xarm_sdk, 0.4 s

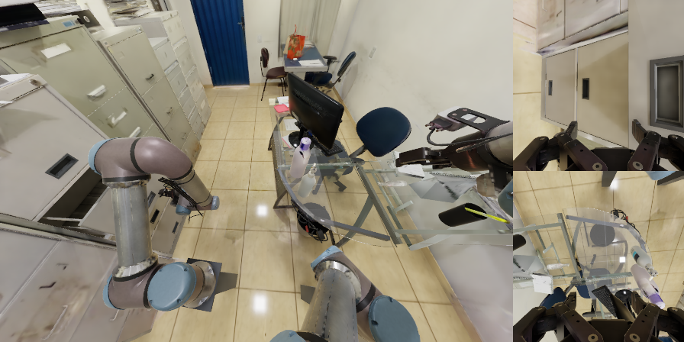R 370 -369 433, 48 -2 -88, 3 100 -1, 87. L 392 719 -83, -7 82 -57, -4 57 82, 87. Camera 57 26 771, 58 12 -80, 13 -99 -5
right.set_servo_cartesian([370.1, -368.9, 432.9, -179.3, 28.6, 178.8])
right.set_gripper_position(843)
left.set_servo_cartesian([392.3, 718.7, -83.0, 124.7, -0.3, -175.1])
left.set_gripper_position(849)

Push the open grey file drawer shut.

right.set_gripper_position(850)
left.set_servo_cartesian([393.3, 732.3, -84.1, 124.7, -0.3, -175.2])
